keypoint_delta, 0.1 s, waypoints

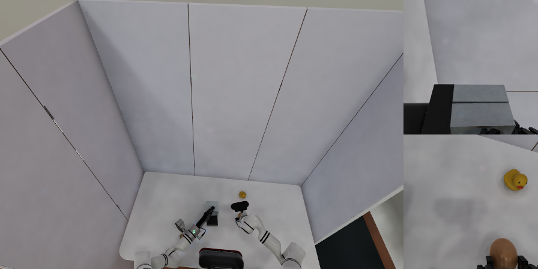R 259 1297 466, 9 90 42, 98 -16 14, 37. L 71 1182 475, 66 -3 75, -4 -100 -1, 21. Camera 1353, 0 74 67, 100 -1 0

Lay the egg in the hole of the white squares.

R501493502536494504463505494 L500498500500499500499508499
